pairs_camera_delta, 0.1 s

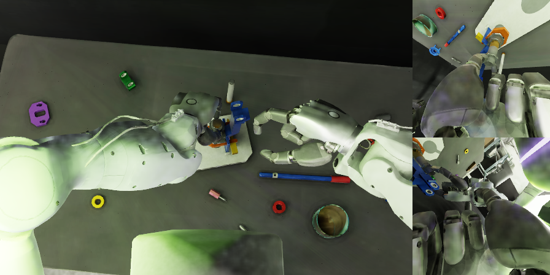R 103 8 778, -77 28 57, 24 96 -15, 29, tips -51 -71 199, -48 -108 198, -29 -73 101, -9 -77 96, 10 -85 87. L 22 -29 949, 24 26 94, -7 -96 28, 23, tips -44 80 194, -44 112 194, -23 80 98, -2 81 92, 15 86 84. Camera 1053, 0 -28 -96

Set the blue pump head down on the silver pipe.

R: position x=+0 y=+0 z=+0 grip=+2 index index_x=+0 index_y=+1 index_z=+0 middle middle_x=+0 middle_y=+0 middle_z=+0 | L: position x=+0 y=+1 z=+3 rotation rx=+0.0 ry=+0.0 rz=+0.1 grip=-23 thumb thumb_x=+0 thumb_y=+0 thumb_z=+0 index index_x=+0 index_y=+0 index_z=+0 middle middle_x=+0 middle_y=+0 middle_z=+0
